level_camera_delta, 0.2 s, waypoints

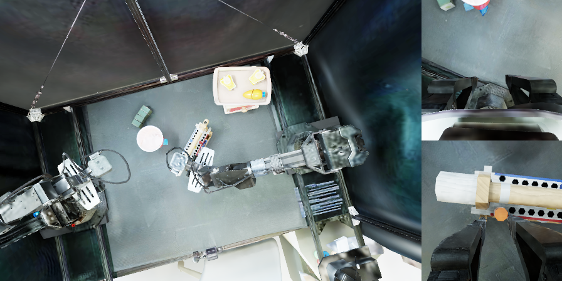R -69 869 -12, -43 89 16, 37 1 93, 20. L -359 749 -57, 8 99 7, 61 0 -79, 39. Camera 1002, 0 100 9, 100 0 0

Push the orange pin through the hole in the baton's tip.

R496509505500501500501 L500501500500501501501
